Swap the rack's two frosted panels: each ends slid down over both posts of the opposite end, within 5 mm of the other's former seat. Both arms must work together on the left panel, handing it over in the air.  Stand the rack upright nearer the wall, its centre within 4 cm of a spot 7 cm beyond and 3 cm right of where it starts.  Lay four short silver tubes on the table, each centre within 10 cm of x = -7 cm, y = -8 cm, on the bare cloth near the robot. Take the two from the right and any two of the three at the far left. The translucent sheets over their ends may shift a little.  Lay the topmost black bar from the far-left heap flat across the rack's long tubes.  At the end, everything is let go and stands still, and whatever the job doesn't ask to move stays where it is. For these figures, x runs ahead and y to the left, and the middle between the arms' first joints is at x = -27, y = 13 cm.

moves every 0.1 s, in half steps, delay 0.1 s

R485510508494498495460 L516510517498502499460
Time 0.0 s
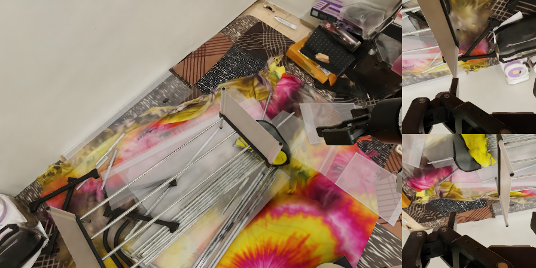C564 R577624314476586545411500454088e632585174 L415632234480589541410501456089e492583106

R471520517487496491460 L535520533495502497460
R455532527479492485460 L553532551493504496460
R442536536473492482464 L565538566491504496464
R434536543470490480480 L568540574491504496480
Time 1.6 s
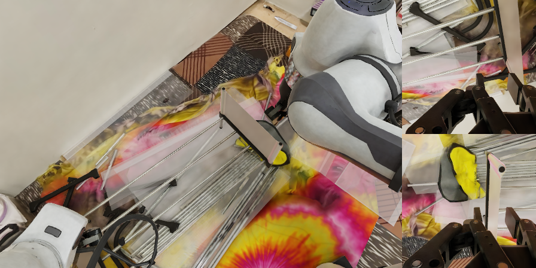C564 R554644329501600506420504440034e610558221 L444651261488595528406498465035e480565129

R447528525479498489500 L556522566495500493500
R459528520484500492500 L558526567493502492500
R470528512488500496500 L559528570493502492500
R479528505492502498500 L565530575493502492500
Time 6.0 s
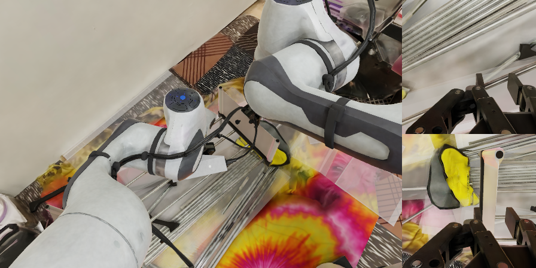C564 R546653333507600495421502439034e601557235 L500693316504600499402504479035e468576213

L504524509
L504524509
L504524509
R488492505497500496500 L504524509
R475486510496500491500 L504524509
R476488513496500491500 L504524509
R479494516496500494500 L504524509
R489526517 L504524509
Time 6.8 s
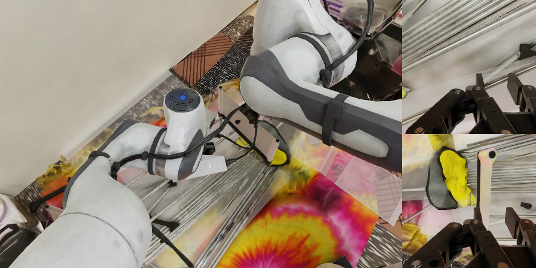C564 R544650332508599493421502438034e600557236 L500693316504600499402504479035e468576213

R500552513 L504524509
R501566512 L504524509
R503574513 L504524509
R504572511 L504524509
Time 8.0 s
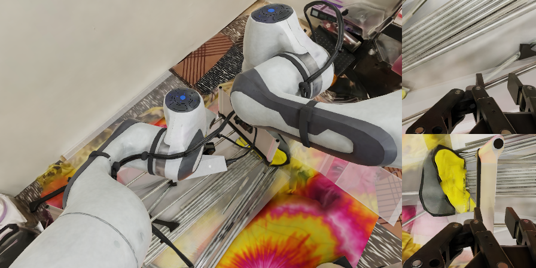C564 R544663332510599491421502438017e597558241 L500693316504600499402504479035e468576213

R504512511505500498483 L504524509
R503512508 L505524507
R503512508 L505524507
R500490509 L505524507
R500466509 L505524507
R497436510 L505524507
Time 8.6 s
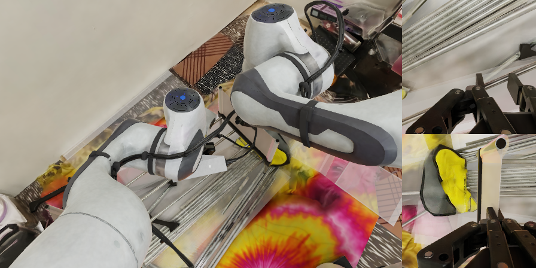C564 R544662333510599492421503438002e597558241 L500693316504600499402504479035e468576213

R496408507 L505524507
R495392506 L505524507
R496386504 L505524507
R496388504 L505524507
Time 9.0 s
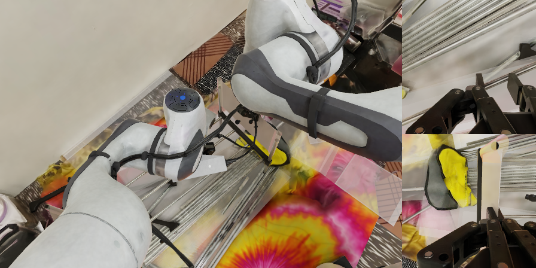C564 R543649334510599492421503438002e598558239 L500693316504600500402503479035e468576213

R496390504 L505524507
R494394504 L505524507
R493396505 L505524507
R493408505 L505524507
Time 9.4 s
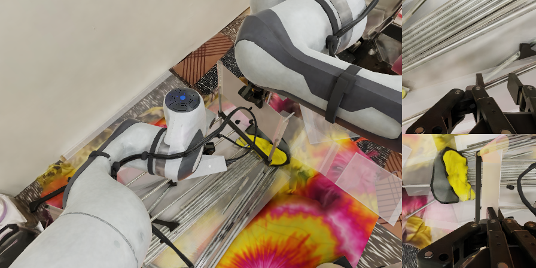C564 R542633334510599493421503438002e599558237 L500693316504600500402503479035e468576213

R495420506 L505524507
R495450506 L505524507
R496476507 L505524507
R496494507 L505524507
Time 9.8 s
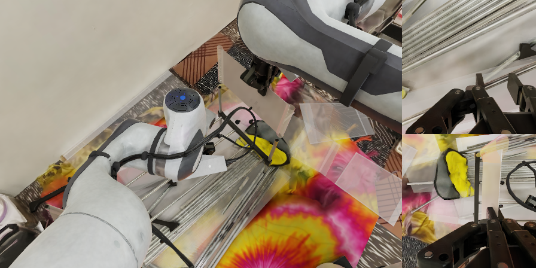C564 R541622334509599493421503438002e599558237 L500693316504600500402503479035e468576213

R497502505 L505524507
R497504505 L505524507
R497504505 L505524507
R497504505 L505524507
R497504505 L505524507
R497504505 L505524507
R499504506 L505524507
R500504509 L505524507
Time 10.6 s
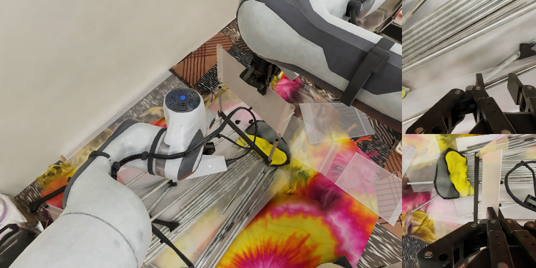C564 R541622334509599493421503438002e599558237 L500693316504600500402503479035e468576213

R502504510 L505524507
R504502509 L505524507
R504498509 L505524507
R504498509 L505524507
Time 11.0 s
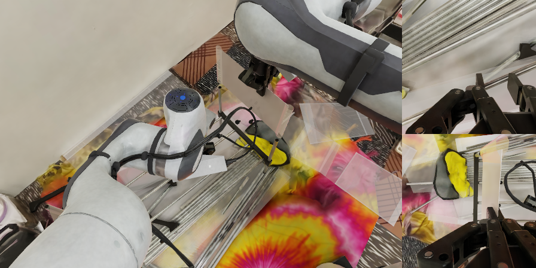C564 R541623334510599493421503438002e598558238 L500693316504600500402503479035e468576213

R504496509 L505524507
R504498509 L505524507
R504498509 L505524507
R504498509 L505524507
R504498509 L505524507
R504498509 L505524507
R503498508 L505524507
R504498506 L505524507
R502500505 L505524507
L505524507
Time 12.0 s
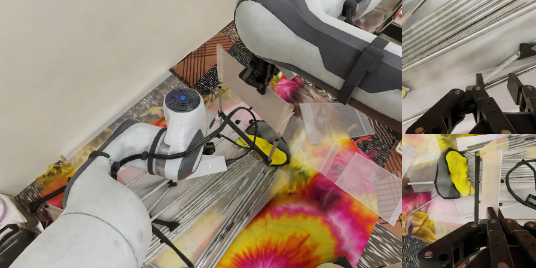C564 R541623335510599493421504439002e598558238 L500693316504600500402503479035e468576213

L505524507
L505524507
L504502506
L504478506499500502500
L487454498497498501500
L471430490494496499500
L462418483492494498500
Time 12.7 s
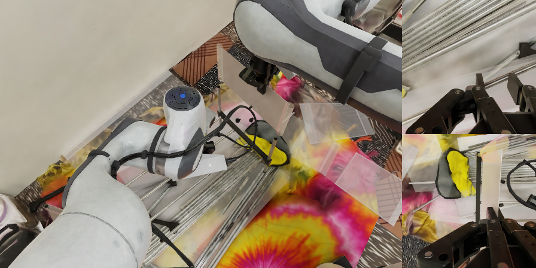C564 R541623335511599493421504438002e598558238 L499690317503600499402503478035e467575212

L443416471489492495500
L431424463487490494500
L423432457487490491500
R486500488 L420440455487490491500
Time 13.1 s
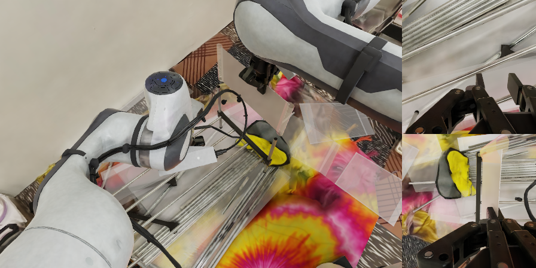C564 R541623335511599493421504438002e598558238 L490681313505600493404503473035e465572208

R473500478 L420442453487490491500
R462500468 L421444452487490491500
R470500471 L448456461490494493500
R458500459498500504498 L450454462490494493500
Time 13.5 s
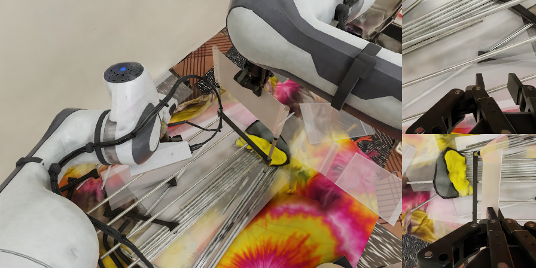C564 R537623332511599494421505438002e597558238 L477674309509599487405505468035e462569204

R445500448 L449452459488492492500
R430500434 L439448456487492491500
R441500439497500505498 L450452466490494493500
R438506436496500507498 L446450469490492493500
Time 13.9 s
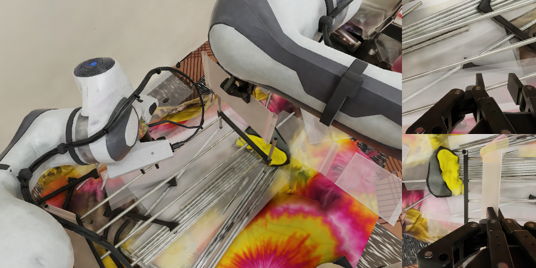C564 R529623327512599495422506438002e596558237 L468670303512598482407505464035e461568202

R438510431495502506498 L447448467491492491500
R432516426495502506498 L440446463489490490500
R443516436495502506498 L450452470491492491500
R443526436496502507498 L448450470491492491500
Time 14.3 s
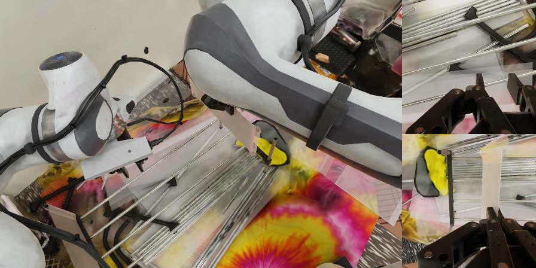C564 R520624319511599494422505438002e595558236 L459665299516596477409505459035e459567200

R440534436496502507498 L446448469491492491500
R430542434496502507498 L441444466489492490500
R441538444496502507498 L452450471491494491500
R438544445496500507498 L449450472491492491500
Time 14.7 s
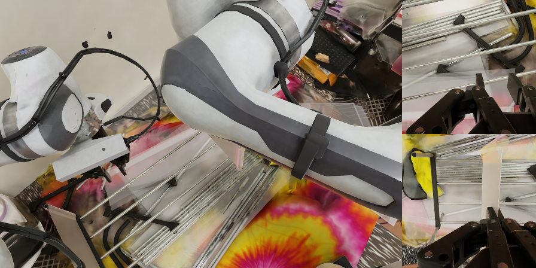C564 R512627311511599494422505438002e594558236 L450660295519594473411505455035e456567199

R438548445498502508498 L448450470491492491500
R432552439498502508498 L441446466489492490500
R444544447497502505498 L453454474492492489500
R443546445497502505498 L449456472492492489500
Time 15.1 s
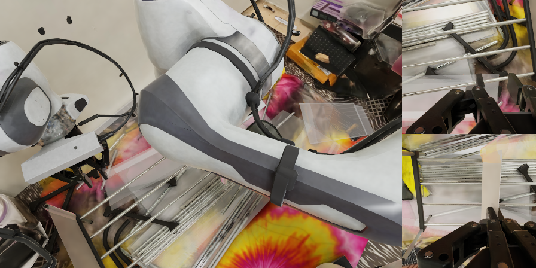C564 R504633304511599494422505438002e592558236 L441654290522592468413504451035e454567198

R441546444497502505498 L449462468490492488500
R435552438496502507498 L441462461487490489500
R445544445496502507498 L454468470490492488500
R443546445497502505498 L455480464490492488500
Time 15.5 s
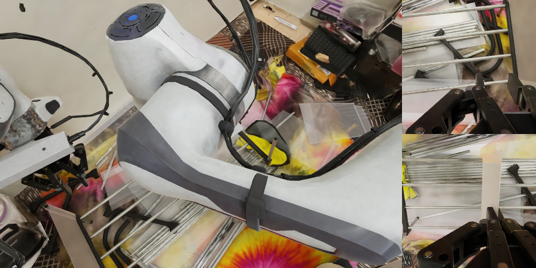C564 R495639297511599494422505438002e589559237 L432650284526590464416503446035e452567197

R441546444497502505498 L459492457490492488500
R435550438497502505498 L456498445488490487500
R446544446497502505498 L465498453490492488500
R445546445497502505498 L470508449490492488500
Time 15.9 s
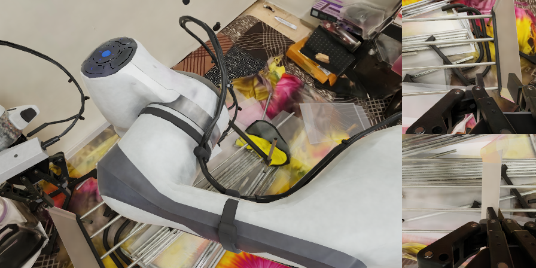C564 R487645290511599494422504438002e585560239 L425649277531587461418503443035e449567197

R442546446497502505498 L475516447492492489500
R436548441 L477524439489492490500
R446540451 L483520449493492492500
R443542449 L492522462495494493500
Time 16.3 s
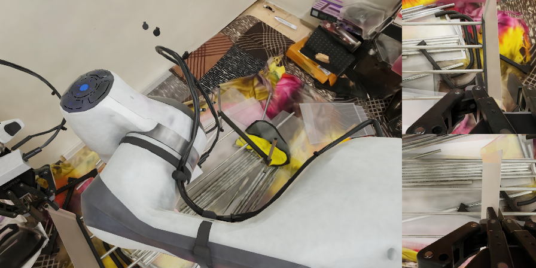C564 R479652283510599493422503438002e581561240 L420653270535584458421502439035e447568196

R439542452 L500524478498498495500
R432544448 L504528487
R445534462 L505524494
R454542470 L504516496
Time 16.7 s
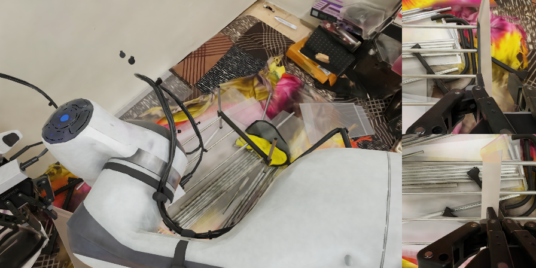C564 R472658276509599492421502438002e577563242 L419657267536582456421502438035e447568196

R465544480 L502508496
R473540487 L501502498
R482540491
R487538494
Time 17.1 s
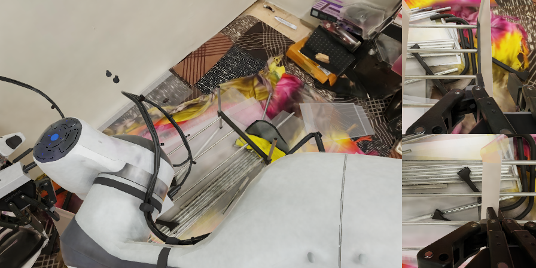C564 R468663273509599491421502438002e573565244 L419658267536582456421502438035e447568196

R493528496
R496524496
R498522495
R498522495 L503498499
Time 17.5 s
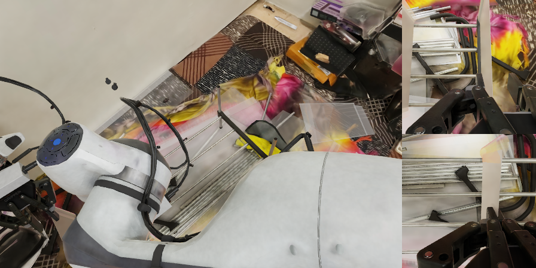C564 R467667274509599491421502438002e571566246 L419658267537582457421503439035e447568196

R501526494 L503496499
R501522494 L503496499
R503522495 L503496499
R504526493 L503496499
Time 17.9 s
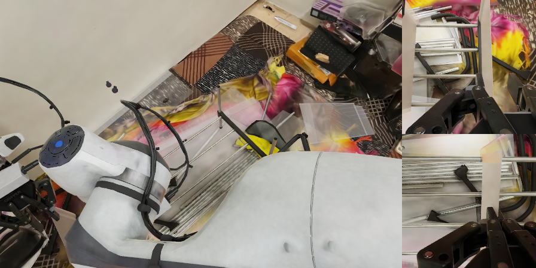C564 R467668274509599491421502438002e571566246 L419658267537582457421504439035e447568196

R504530493 L503496499
R504530493 L503496499
R504530493 L501496498
R504530493 L501496498
R504530493
R505530494
R505530494
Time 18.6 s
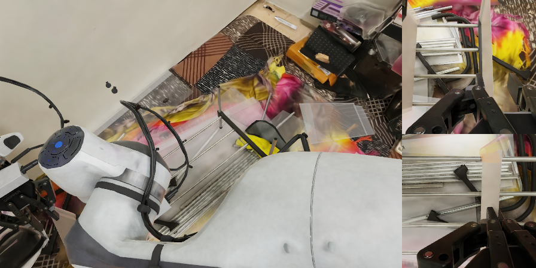C564 R466668273509599491421502438002e571566246 L419657267537582457421504438035e447567195

R505530494
R504530496
R505530494
R505530494
R505530494
R504530496 L503488499498498504500
R504530496 L504476500499496506500
R504528496 L504466500497496510500
R505528494 L506460501496496512500
R505530494 L507468499495496511500
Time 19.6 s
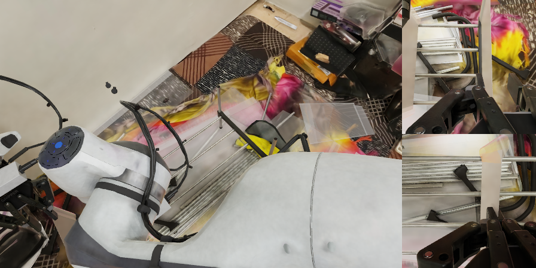C564 R466668273509599491421501438002e571566246 L419654267536584459422503438035e448566194

R504530496 L505480498494498508500
R504528496 L504512497495498506500
R504528496 L500540496493500505500
R504528496 L500558496493500505500
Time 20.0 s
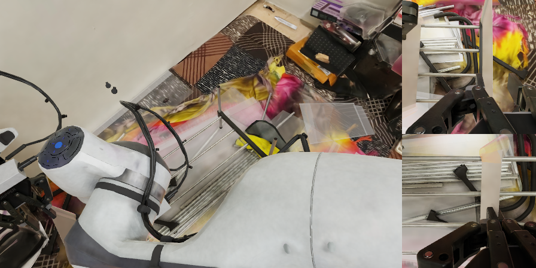C564 R466668273509599491421501438002e571566246 L420653267535584460422502437035e449566193

R504528496 L498568499493500505500
R505528494 L497566501495500506500
R504528496 L494564504496500504500
R504528496 L493546505496502504500
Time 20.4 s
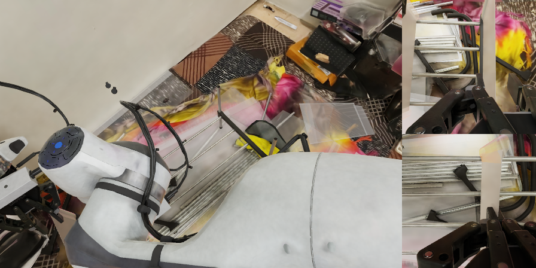C564 R466668273509599491421501438002e571566246 L421662266535584460423502436035e449566193

R506528496 L493528505496502504500
R506528496 L492514507496502504500
R506528496 L492508507496502504500
R506528496 L491508509496502504465
